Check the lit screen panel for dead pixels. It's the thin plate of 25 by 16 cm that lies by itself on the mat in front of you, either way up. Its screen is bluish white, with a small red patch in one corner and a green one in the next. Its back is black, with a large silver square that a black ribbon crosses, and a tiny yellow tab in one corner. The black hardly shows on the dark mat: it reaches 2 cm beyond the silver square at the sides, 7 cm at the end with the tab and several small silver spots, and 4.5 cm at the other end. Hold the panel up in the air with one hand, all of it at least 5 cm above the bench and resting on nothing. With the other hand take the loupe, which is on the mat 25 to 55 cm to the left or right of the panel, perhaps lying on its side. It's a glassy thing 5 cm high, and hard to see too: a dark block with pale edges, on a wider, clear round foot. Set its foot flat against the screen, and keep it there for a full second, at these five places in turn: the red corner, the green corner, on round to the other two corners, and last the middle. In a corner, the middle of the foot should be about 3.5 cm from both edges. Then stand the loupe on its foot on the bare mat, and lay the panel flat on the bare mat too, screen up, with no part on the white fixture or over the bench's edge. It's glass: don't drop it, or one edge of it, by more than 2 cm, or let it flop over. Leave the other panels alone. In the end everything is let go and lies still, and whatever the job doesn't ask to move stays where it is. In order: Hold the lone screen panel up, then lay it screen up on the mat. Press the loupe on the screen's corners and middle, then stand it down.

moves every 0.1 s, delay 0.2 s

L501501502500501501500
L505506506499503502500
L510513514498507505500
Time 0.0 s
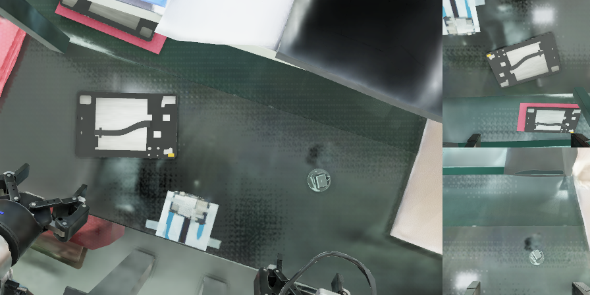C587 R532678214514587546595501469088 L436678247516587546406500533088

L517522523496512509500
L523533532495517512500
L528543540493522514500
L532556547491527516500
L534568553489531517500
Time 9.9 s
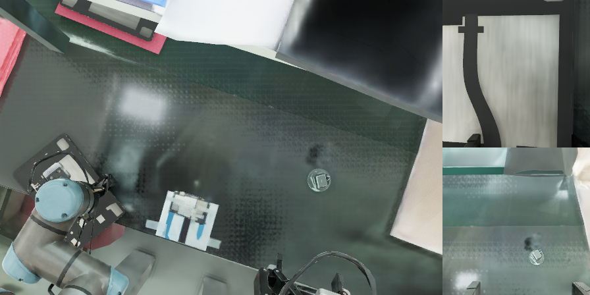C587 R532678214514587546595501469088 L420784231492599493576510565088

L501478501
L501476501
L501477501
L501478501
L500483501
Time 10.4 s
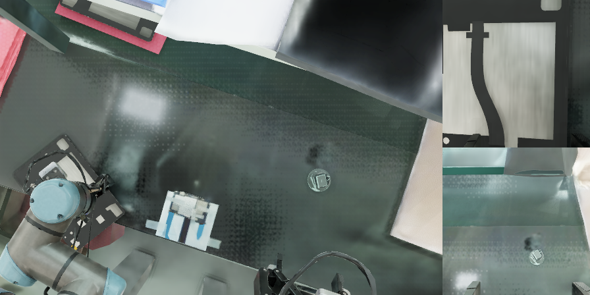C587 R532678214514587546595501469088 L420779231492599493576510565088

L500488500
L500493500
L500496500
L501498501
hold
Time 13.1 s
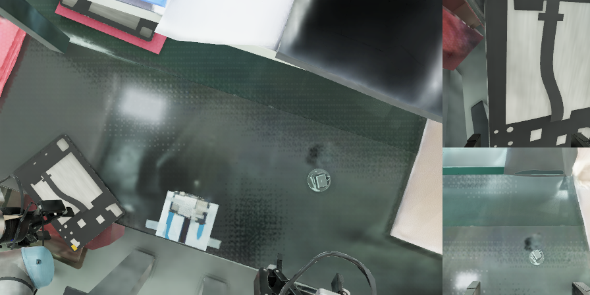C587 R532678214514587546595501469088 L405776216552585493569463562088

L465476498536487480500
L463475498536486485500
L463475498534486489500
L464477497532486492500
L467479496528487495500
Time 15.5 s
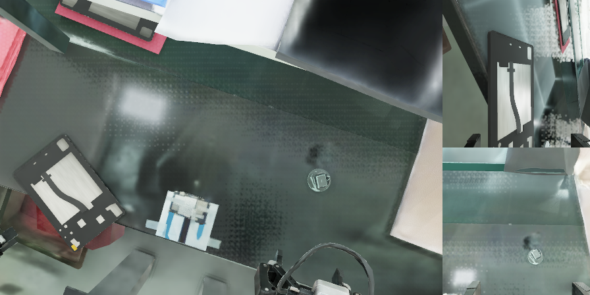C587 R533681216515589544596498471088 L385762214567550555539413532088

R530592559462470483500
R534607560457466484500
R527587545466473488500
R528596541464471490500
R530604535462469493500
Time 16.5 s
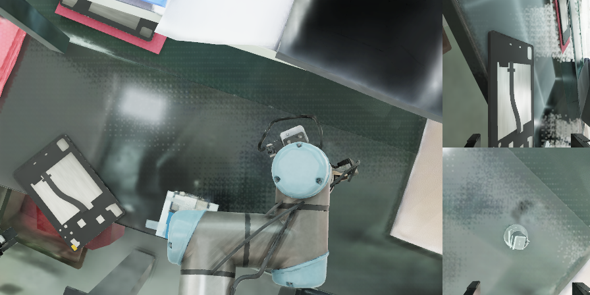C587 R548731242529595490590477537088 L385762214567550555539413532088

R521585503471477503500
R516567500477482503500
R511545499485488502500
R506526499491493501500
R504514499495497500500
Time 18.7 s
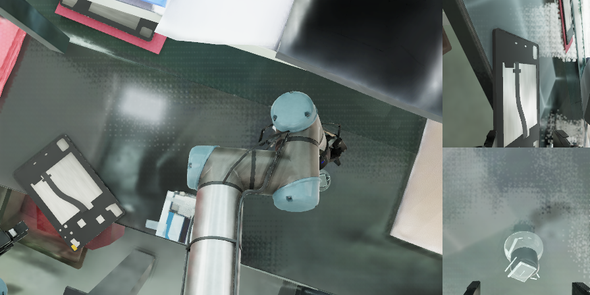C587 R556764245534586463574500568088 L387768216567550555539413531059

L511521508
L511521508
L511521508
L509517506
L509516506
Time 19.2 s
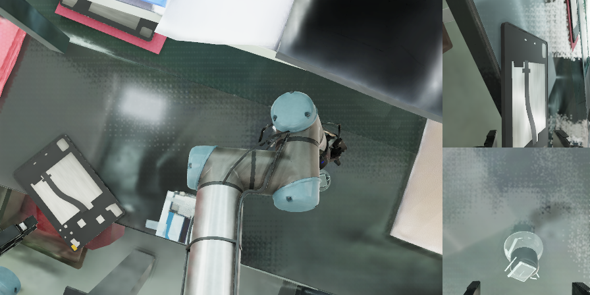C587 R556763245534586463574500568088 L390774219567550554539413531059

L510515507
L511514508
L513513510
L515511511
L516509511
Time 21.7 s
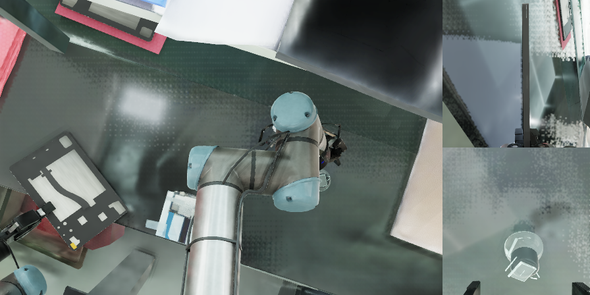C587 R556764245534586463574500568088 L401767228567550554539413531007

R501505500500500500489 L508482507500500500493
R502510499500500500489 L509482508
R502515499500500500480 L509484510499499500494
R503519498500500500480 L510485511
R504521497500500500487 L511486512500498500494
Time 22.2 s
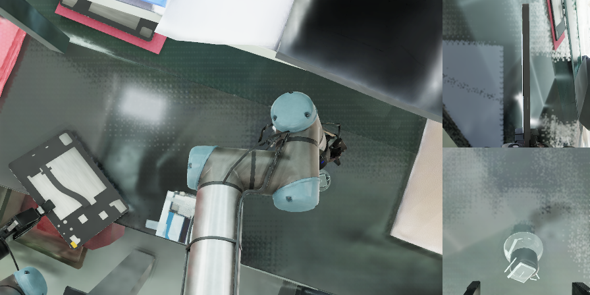C587 R556764245534586463573500568084 L403762230567550554539413531007

R504522496500500500492 L511486513
R505522495 L511487513499497499494
R506522494 L511487514497496497494
R507521493500500500488 L512488514496495496494
R507520492500500500488 L512488514495495496494
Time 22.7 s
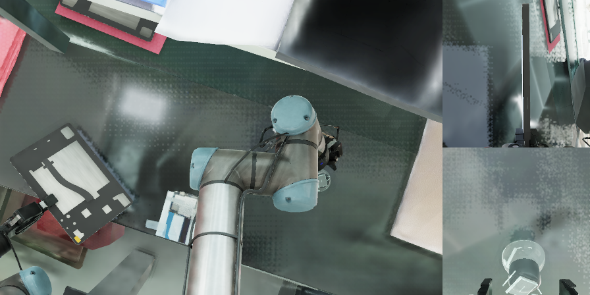C587 R557770244534587463573500568068 L406757233566550555538413532007

R506517493500500500478 L512487514494493494494
R506514494500500500478 L511487515492492493494
R504510495500500500460 L511487515492492493494
R503506497500500500460 L511487515492493494494
R502504498500500500460 L511487515492492493494
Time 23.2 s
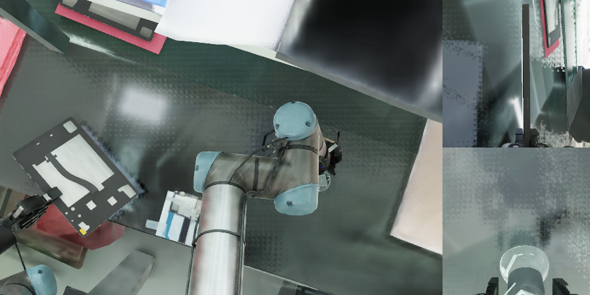C587 R559775242534587463573500568056 L409754237566550556533414538007

R501502499500500500460 L512487515491492492494
R501502499500500500461 L512487515492492493494
R501501499500500500461 L512487515493492493494
R500496499500500501461 L512487515492492493494
R500491499 L511487515492491492494
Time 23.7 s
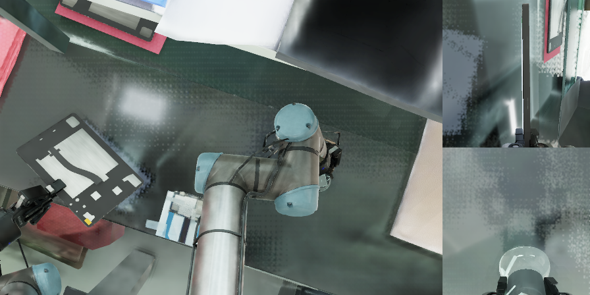C587 R559776242534587464573500568039 L413750242565550557522416549007

R497486499500499501490 L511487515491491491494
R495482500501498501490 L511487515490490491494
R492480502502497501490 L511487515491491492494
R489480503502496502490 L512488515492492493494
R486481503502495502490 L512487515492492492494
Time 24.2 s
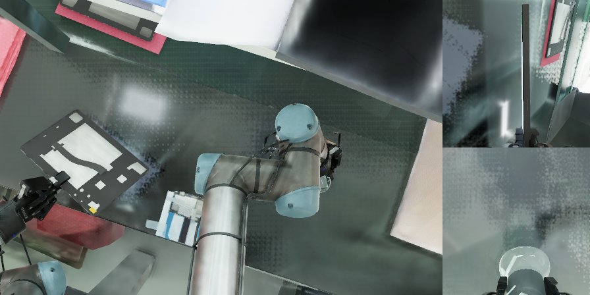C587 R559775241534587463573500568039 L416747245564550559511419557007

R485481502502494502490 L512487515491491491494
R484481502502494502490 L512486516490490490494
R485482502502494502490 L511487515491490491494
R485483502502494502490 L511487514491490491494
R485483502502495502490 L511487514491490491494
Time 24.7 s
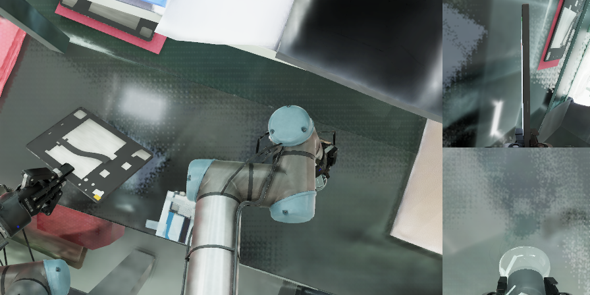C587 R555769242534588467570500572039 L420743250563550560499424565007

R484483502503495503490 L509485511489490489494
R484483502503495503490 L508482510487489487494
R484483502503494503490 L505481506485487485494
R484483502503494502490 L503479504482485482494
R484483502502494502490 L502479502481484481494
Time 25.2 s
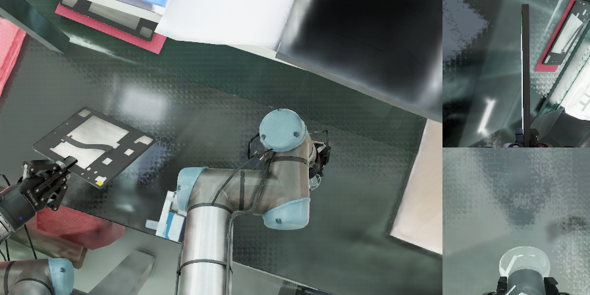C587 R551764243534589471565500576039 L423739254561550561485432571007

R484483502502494502490 L501478501480483480494
R484483502502494502490 L500483501476480476494
R485483502502494502490 L500488501472477472494
R485482502502494502490 L500493501466473467494
R485483502503495503490 L500497501463470463494
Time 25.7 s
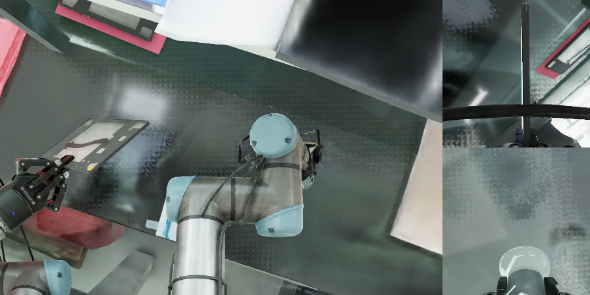C587 R546758244533591475560499580039 L424733254561550561458455579007

R488486502502496502490 L500498500470475470494
R489487502502496502490 L500499500470475470494
R489488501502496502490 L500499500471476471494
R490489501502496502490 L500500500473478473494
R490490501501497502490 L500500500473478473494
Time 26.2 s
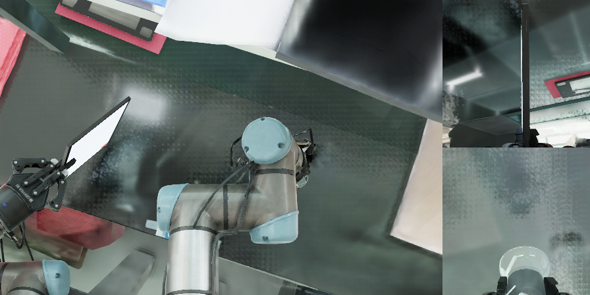C587 R542754244533592479556499583039 L424731255561550561431495573007

R491490501501497501490 L500500500474479474494
R491491501501497501490 L500500500476480475494
R492491501501497501490 L500500500478482477494
R493491501501497501490 L500500501480483479494
R493492501501498501490 L500501500481485481494
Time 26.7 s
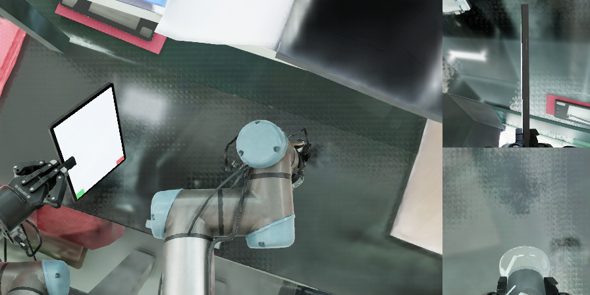C587 R539751245532593481553499584039 L424731255561550561421534551007

R494493501501498501490 L500501500482486483494
R494493501 L500501500484487485494
R495494501501498501490 L500501500485488486494
R495494501 L499500500487489487494
R496495501 L500500500489491489494
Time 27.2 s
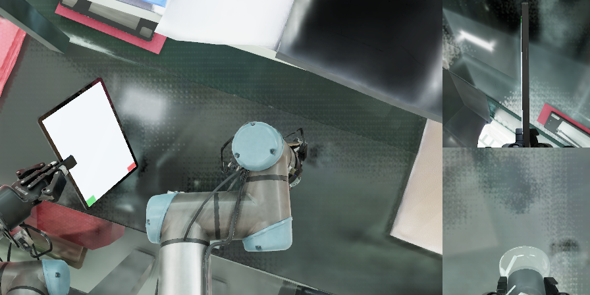C587 R537749245531593483551498586039 L424731255561550561424560527007

R496495501 L500500500491493491494
R497495500501499501490 L500500500494495494494
R497495501 L500500500495496495494
R497495501 L500501500496497496494
R497496501501498501490 L500501500496497497494
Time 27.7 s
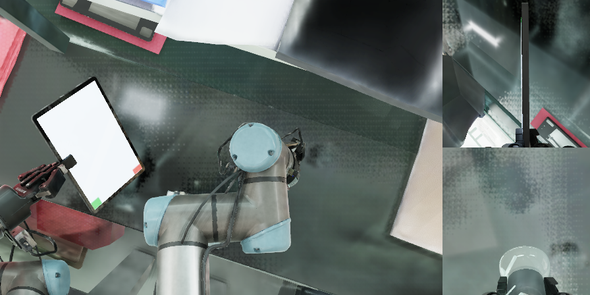C587 R536748245531594484550498586039 L424731255561550561430570514007

R497496501 L500501500497497497494
R496496501 L500501500497497497494
R496496501 L500501500497498497494
R496496500 L500500500497498497494
R497496500501499500490 L500501500497498497494
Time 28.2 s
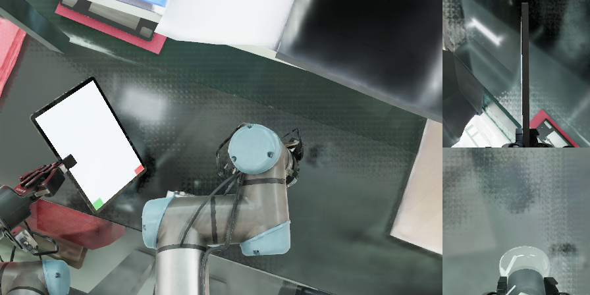C587 R535747245531594485549498587039 L424731255561550561432572509007

R497496500 L500501500497498497494
R498497500 L500500500498498498494
R499498500
hold
hold
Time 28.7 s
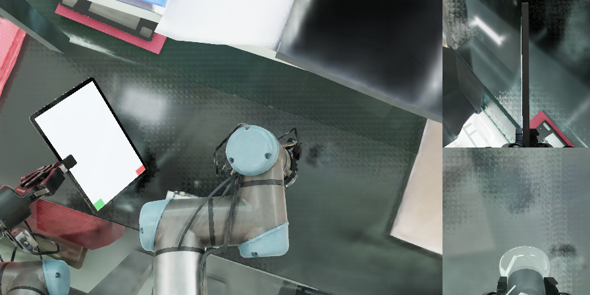C587 R534746245531594485548498588039 L424731255561550561434575506007

hold
hold
hold
hold
R491500504501497502490
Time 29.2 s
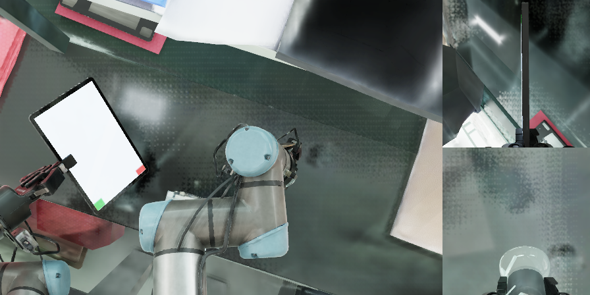C587 R534746246531594486548497588039 L424731255561550561434575505007

R468500515505488506490
R432498529510476512490
R392494541516461518490
R404494535514466516490
R376487536518456519490
R354478529521448521490
R379480521518457518490
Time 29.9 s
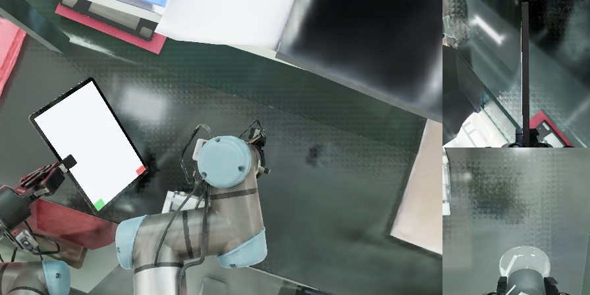C587 R514745254521598503525492596039 L424731255561550561434575505007

R363472513521450519490
R400478506515463514490
R391473498518459514490
R394471491518460514490
R408473489516465512490
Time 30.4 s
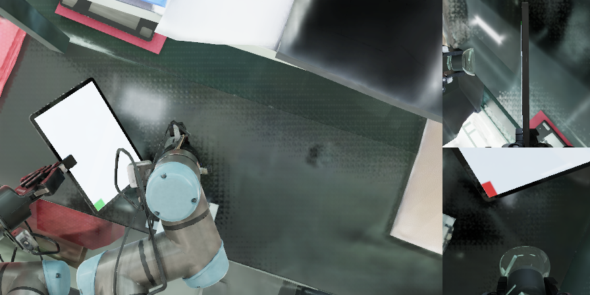C587 R477738260495597526482474595039 L424731255561550561434575505007

R433480490512475509490
R459487492507484505490
R478493495504492503490
R489497498502496501490
R495498499
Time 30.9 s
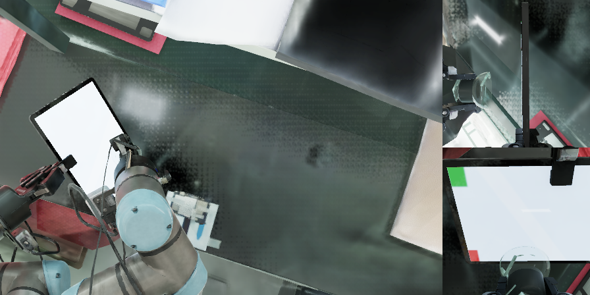C587 R453732258476591534459458581039 L424731255561550561434575505007

R498499500
hold
hold
hold
hold
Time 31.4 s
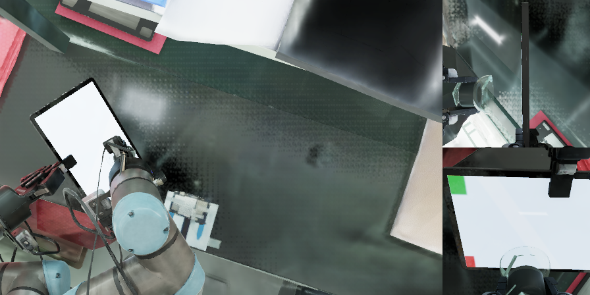C587 R451731258474590535456456579039 L424731255561550561434575505007

R502505498
R503509496499500501490
R504514494
R505517493
R506519493499500502490
R506520492
R506521492
R506521492500500502490
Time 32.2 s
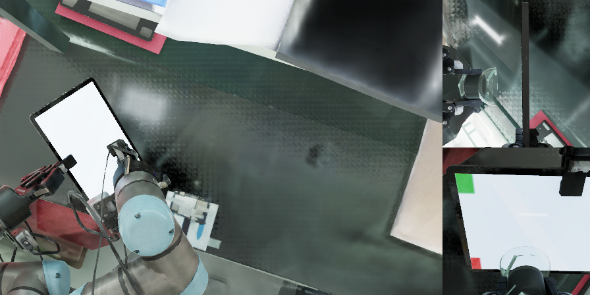C587 R452734256472590535457456579039 L424731255561550561434575505007

R507521492
R507521492500500502490
R507521492
R507521492499500502490
R505521492
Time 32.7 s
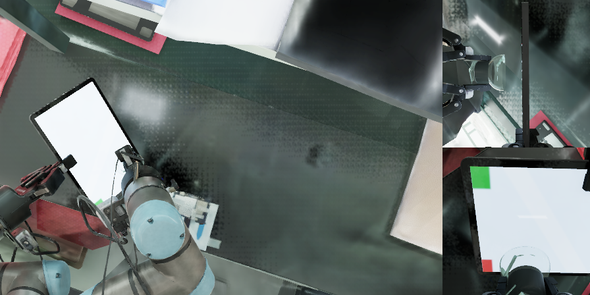C587 R453740254471589535457455579039 L424731255561550561434575505007

R504521492
R501521493500500502490
R499521495
R498517496
R497514498
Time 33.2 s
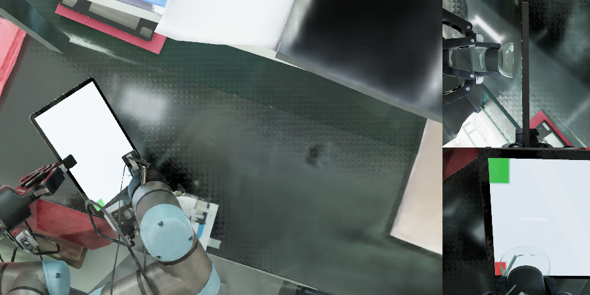C587 R455746251469589534458455579039 L424731255561550561434575505007

R497509499
R497506499
R498504499
R499503499
R499503500
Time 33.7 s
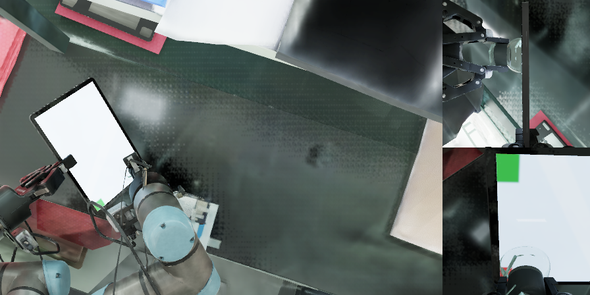C587 R454749251468588534459454579039 L424731255561550561434575505007

R500503500
R500502500
R500502500
hold
hold
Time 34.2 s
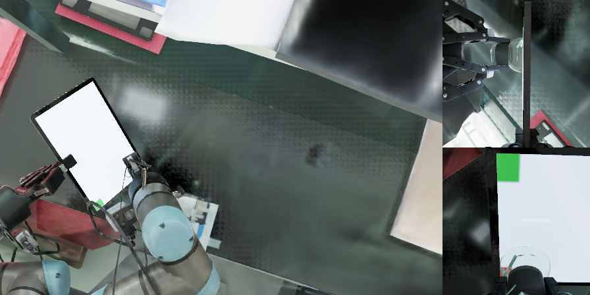C587 R453750251468588534459454579039 L424731255561550561434575505007

R500501499
hold
R500501499
hold
R502496499
R505491498
R502487494
R498484491
R493482489501501500490
R489482488
R488483486
